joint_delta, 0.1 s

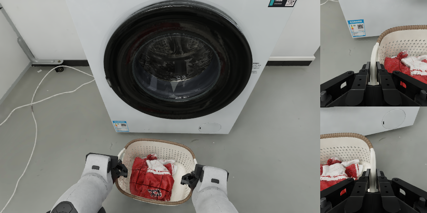R joints 13 55 -3 -61 -4 156 -20, 903 -90 226, 64 5 -77, -12 -98 -17, 11. L joints -1 63 -3 -48 -2 155 -38, 942 202 229, 68 -8 -73, -12 -99 0, 11. Camera 659 21 934, 62 3 -79, 3 -100 -2

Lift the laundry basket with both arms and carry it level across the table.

R523468493533496429519490 L528438485475490458529489
